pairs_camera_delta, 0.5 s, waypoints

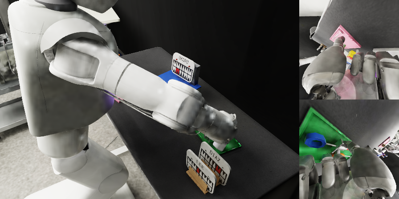R 269 169 1054, -26 66 71, -86 17 -47, 15, tips -47 -81 194, -45 -105 194, -30 -74 98, -9 -79 96, 11 -86 85. L -257 -148 1400, 25 92 31, 76 -39 52, 62, tips -59 58 199, -57 133 200, -25 80 101, -5 81 94, 14 86 83. Camera 819, 0 -77 -63

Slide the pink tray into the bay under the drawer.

R: position x=+0 y=+0 z=-1 grip=+9 thumb thumb_x=-2 thumb_y=+3 thumb_z=+2 index index_x=+0 index_y=-1 index_z=+1 ring ring_x=+0 ring_y=+0 ring_z=+0 | L: position x=+0 y=+0 z=+0 rotation rx=+0.0 ry=-0.1 rz=-0.1 grip=+3 thumb thumb_x=+0 thumb_y=+1 thumb_z=+0 index index_x=+0 index_y=-1 index_z=+0
